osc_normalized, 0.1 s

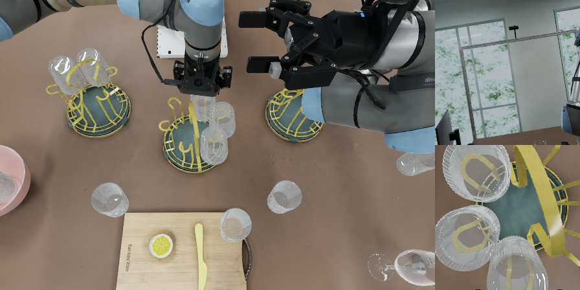R 386 17 179, -9 2 -100, -16 -99 -1, 79. L 566 53 542, -1 -100 0, -99 1 -15, 88. Camera 834 -16 815, -40 9 -91, 7 100 7

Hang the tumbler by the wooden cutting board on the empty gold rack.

[0.001, 0.000, 0.028, 0.000, 0.000, 0.000, -0.80, 0.000, 0.000, 0.000, 0.000, 0.000, 0.000, -0.99]
